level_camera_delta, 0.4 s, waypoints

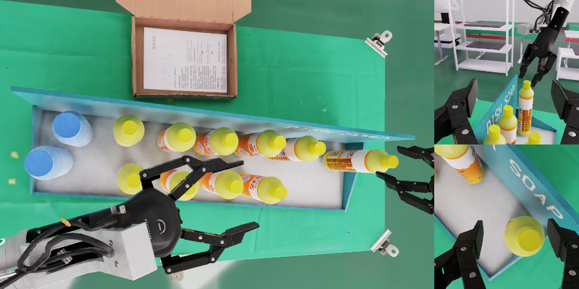R 524 619 -12, -31 90 32, 71 -1 71, 65. L 158 442 -47, 97 0 25, 25 0 -97, 75. Camera 889, 26 96 3, 96 -26 0

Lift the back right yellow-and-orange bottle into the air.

R460490480521490525501 L500500500500500500501
